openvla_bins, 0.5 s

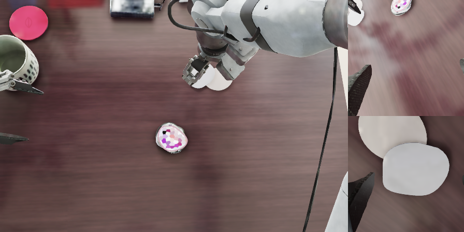R 65 -103 901, -8 25 97, -68 70 -24, 84. L -252 0 703, 65 16 74, -34 93 10, 83. Camera 872, 8 -24 -97

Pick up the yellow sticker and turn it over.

127 129 138 128 128 128 216 128 128 128 128 128 128 213
